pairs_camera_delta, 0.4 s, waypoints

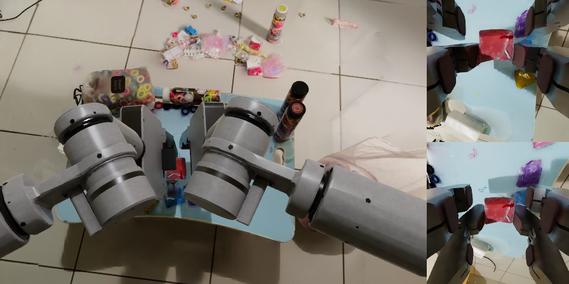R -61 62 847, -24 21 95, 3 98 -21, 101. L -100 67 846, 11 19 98, 3 98 -19, 51. Base. Camera 884, 5 -37 -93

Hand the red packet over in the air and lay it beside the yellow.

R: position x=+47 y=-8 z=-14 rotation rx=+0.0 ry=+0.0 rz=-0.1 | L: position x=-3 y=+3 z=-1 rotation rx=-0.6 ry=+0.0 rz=+0.1 grip=-1 | base forward=+0 left=+0 turn_left=+0.0
